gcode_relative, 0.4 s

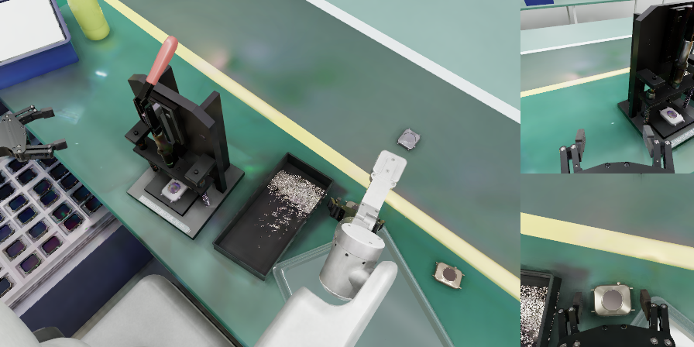R 552 -168 21, 62 17 -77, 27 -96 0, 70. L 259 313 164, 92 -29 -25, -30 -95 1, 71. Camera 234 -197 697, 34 30 -89, 66 -75 0

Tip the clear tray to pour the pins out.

T1 G91 G1 X-13.1 Y-2.0 Z24.0 A0.1 B-0.7 C-8.2 S70.6
